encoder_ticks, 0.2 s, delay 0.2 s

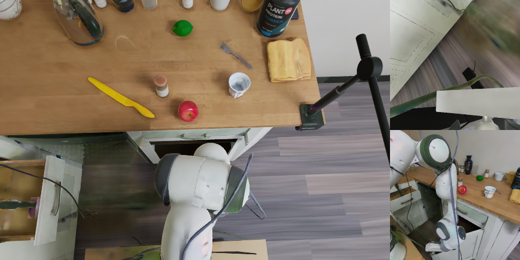R joints -7 51 -14 -141 60 142 -89, 172 -69 238, -37 51 -78, 66 -44 -60, 47. Camera 241 -32 1456, 30 -3 -95, -4 -100 2
1968,2627,1884,440,2725,3660,1038,47

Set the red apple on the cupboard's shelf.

2035,2467,1757,383,2591,3577,1137,48
